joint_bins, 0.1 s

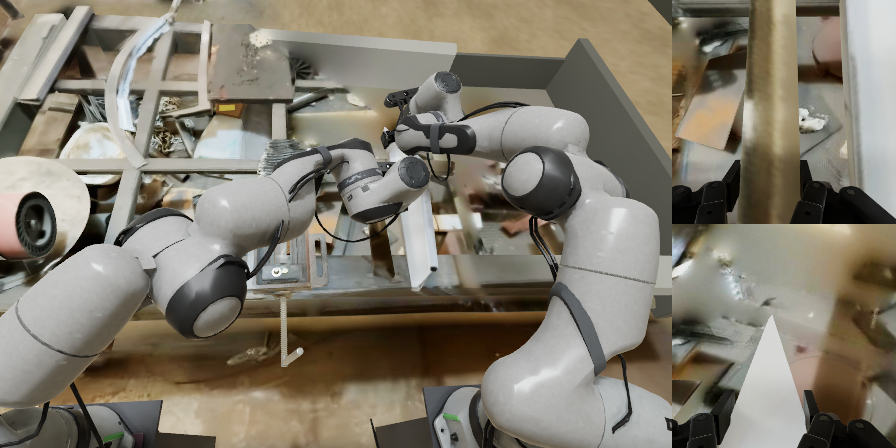R joints -15 60 24 -77 -26 151 -4, 814 -330 287, 33 11 -94, 33 -95 0, 60. L joints -47 69 -13 -51 35 127 -71, 540 -238 286, 34 0 -94, 0 -100 0, 49. Camera -16 -14 1152, 51 -11 -85, -6 -99 9

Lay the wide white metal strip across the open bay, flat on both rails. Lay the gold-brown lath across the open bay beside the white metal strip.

128 129 128 128 127 128 128 254 128 128 128 128 128 128 128 195
